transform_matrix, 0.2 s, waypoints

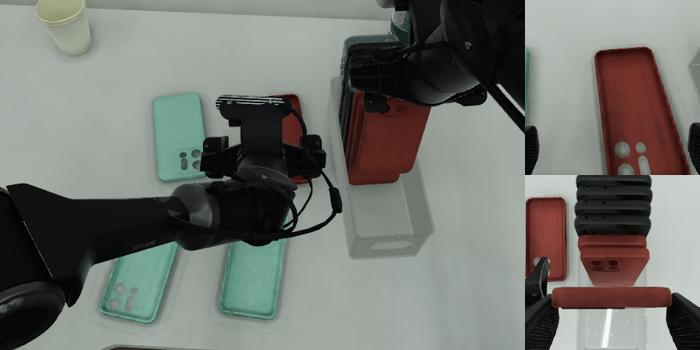R 405 -154 223, 42 6 -90, 15 -99 1, 72. L 426 1 72, 75 3 -66, 8 -100 5, 98. Camera 20 -28 691, 50 4 -86, 8 -100 0
right matrix: 0.894 0.153 0.422 0.405 0.140 -0.988 0.060 -0.154 0.426 0.006 -0.905 0.223; gripper: 0.072
left matrix: 0.651 0.075 0.755 0.426 0.085 -0.996 0.026 0.001 0.754 0.048 -0.655 0.072; gripper: 0.098

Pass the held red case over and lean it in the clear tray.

right matrix: 0.884 0.157 0.440 0.413 0.142 -0.988 0.067 -0.153 0.445 0.003 -0.896 0.174; gripper: 0.061
left matrix: 0.656 0.076 0.751 0.472 0.079 -0.996 0.031 -0.010 0.750 0.039 -0.660 0.054; gripper: 0.099
